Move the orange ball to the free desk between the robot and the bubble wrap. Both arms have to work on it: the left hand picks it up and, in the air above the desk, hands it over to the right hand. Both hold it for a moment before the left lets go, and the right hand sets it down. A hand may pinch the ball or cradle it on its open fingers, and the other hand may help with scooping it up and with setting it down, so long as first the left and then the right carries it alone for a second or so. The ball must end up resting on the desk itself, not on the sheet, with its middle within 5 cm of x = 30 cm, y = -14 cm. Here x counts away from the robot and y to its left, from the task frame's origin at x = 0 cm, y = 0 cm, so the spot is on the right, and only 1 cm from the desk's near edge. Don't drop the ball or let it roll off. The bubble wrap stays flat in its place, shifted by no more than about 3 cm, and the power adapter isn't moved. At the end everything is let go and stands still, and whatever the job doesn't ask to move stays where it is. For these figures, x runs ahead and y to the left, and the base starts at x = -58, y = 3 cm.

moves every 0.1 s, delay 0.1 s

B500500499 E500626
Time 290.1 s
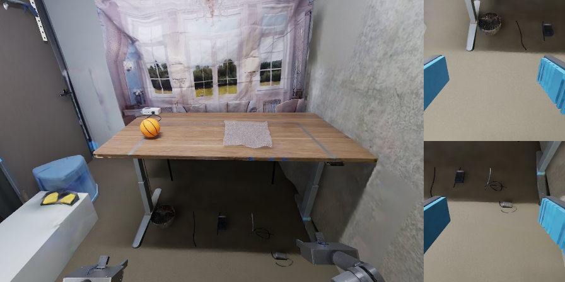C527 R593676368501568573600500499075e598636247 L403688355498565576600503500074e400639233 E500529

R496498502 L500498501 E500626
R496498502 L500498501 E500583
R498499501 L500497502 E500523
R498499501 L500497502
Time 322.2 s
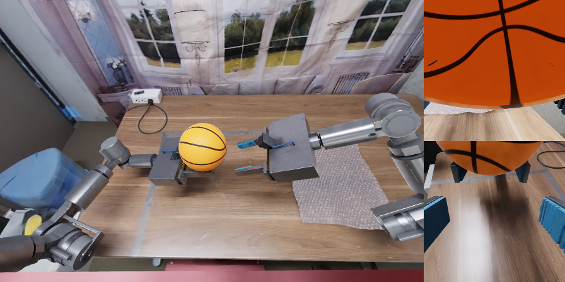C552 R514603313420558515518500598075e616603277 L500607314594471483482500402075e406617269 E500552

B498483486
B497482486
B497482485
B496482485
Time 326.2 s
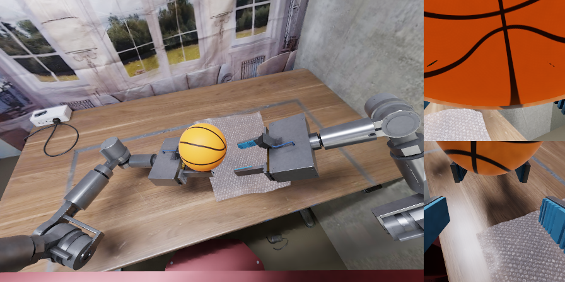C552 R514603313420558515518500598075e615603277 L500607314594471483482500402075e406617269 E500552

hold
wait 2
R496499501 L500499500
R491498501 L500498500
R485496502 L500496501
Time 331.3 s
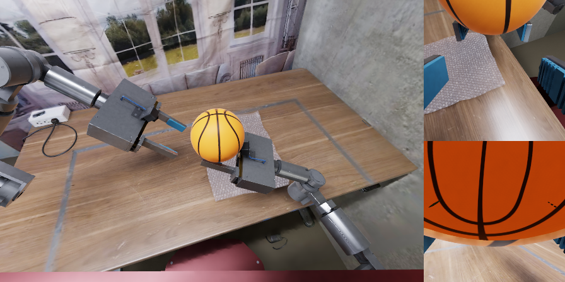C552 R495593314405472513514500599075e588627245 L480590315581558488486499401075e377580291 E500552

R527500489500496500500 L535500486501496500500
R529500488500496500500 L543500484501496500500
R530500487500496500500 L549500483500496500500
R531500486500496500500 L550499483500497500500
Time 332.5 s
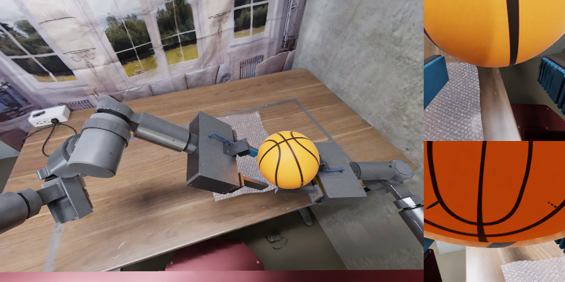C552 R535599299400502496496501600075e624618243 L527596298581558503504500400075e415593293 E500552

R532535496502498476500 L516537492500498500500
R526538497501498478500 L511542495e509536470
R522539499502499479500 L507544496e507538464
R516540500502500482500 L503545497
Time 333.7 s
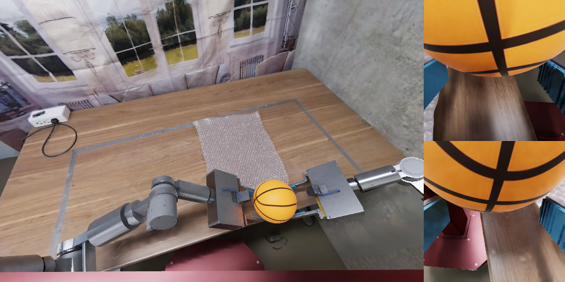C552 R553644297418558494492500600075e637609243 L533645295581559505506501400075e419622261 E500552

R500509499 L500508500
R501505500500500499500 L499505500500499501500
R502503500500501498500 L497503500500499502500e508502491
R503502500500501497500 L496502500499500503500e510501492
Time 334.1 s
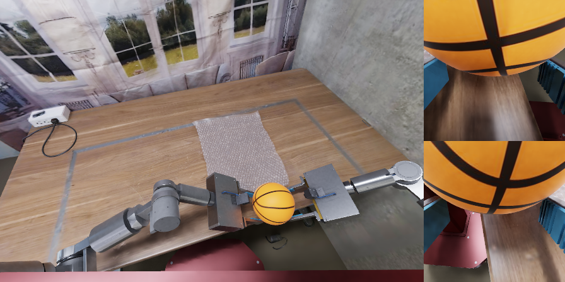C552 R553647297419559494493500600075e636610242 L532649295580559505506500400075e420624258 E500552

R504501500500500497500 L497500499499500503500
R503500501500500497500 L498500500
R503500501 L498499500500500502500
R502500500501500498500 L498499500
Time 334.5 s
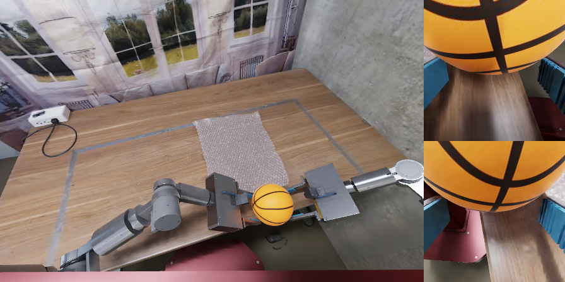C552 R555648297422562495494500600075e637609242 L531649294578562505506499400075e422624256 E500552

R502500500 L499499500
hold
Le505500497
Le505500497
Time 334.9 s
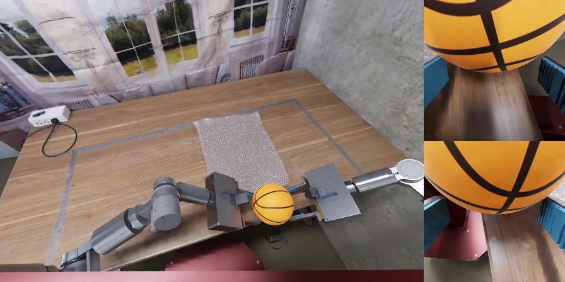C552 R555648297423563495493500600075e638609242 L531649294578563505506500400075e423624257 E500552

hold
hold
R502499500 L497499500
R504498500 L495498499
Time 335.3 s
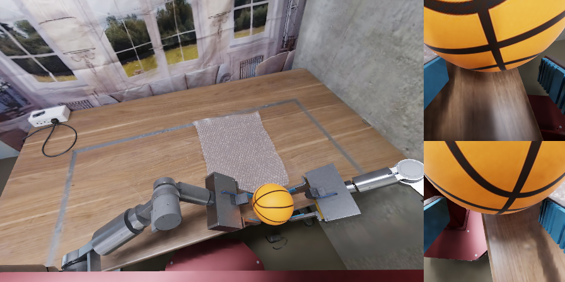C552 R555648297423563495493500600075e638608242 L531649294578563505506500400075e423624256 E500552

R509496500 L491497499500500501500
R513495501 L487495499
R515491501 L484491499
R516487501 L483488499
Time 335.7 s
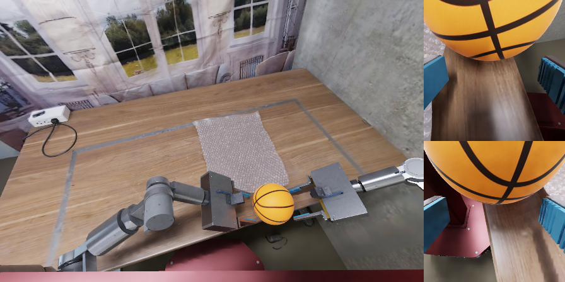C552 R559646297423563495493500600075e639607242 L527647294577563505506500400075e421624256 E500552

R517481502 L483482499e497501499
R517476501 L483477499e500499501
R514474501 L486475499
R511474501 L489474499
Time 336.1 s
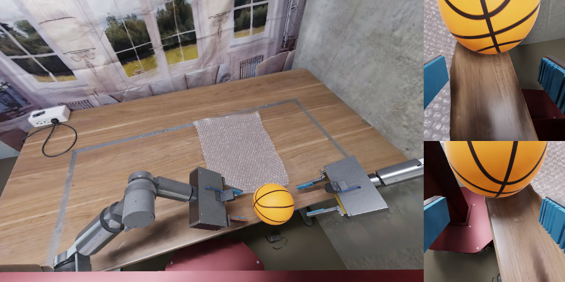C552 R566638298423563495493500600075e643603242 L520639293577564505506500400075e419624257 E500552

R507477501 L494477500
R503479501 L497480500
R501485500 L499485500
R500490500 L500489501
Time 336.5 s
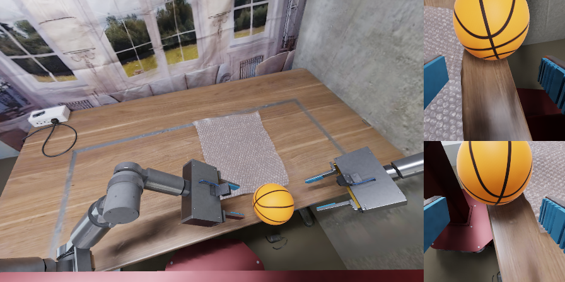C552 R568628298423563495494500600075e645600244 L517630293577564505507500400075e419623260 E500552

R500495500 L500495501
hold
hold
hold
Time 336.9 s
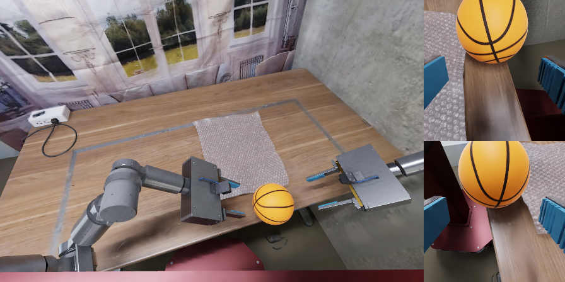C552 R568627298423563495494500600075e645600245 L517628293577564505507500400075e420622262 E500552

hold
hold
hold
hold
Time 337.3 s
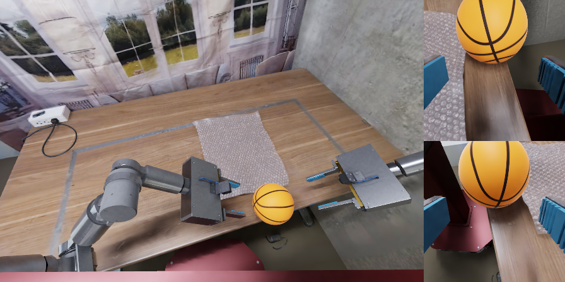C552 R568627298423563495494500600075e645600245 L517628293577564505506500400075e420622262 E500552

hold
hold
hold
hold
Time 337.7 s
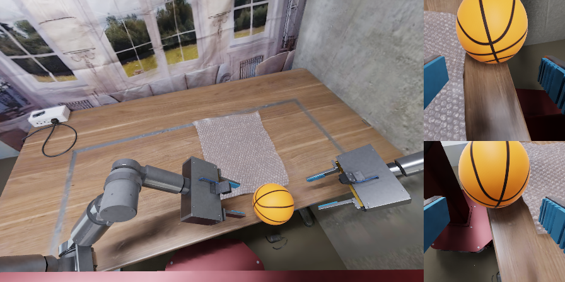C552 R568627298423563495494500600075e645600245 L517628293577564505506500400075e420622262 E500552

hold
hold
hold
hold
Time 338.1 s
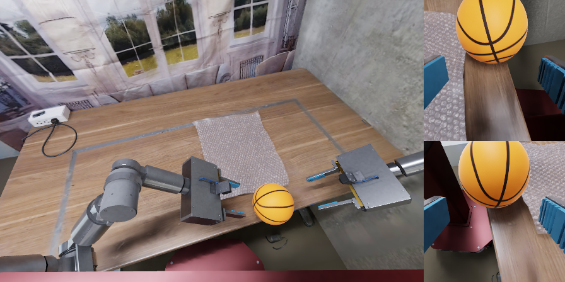C552 R568627298423563495494500600075e645600245 L517628293577564505506500400075e420622262 E500552

done
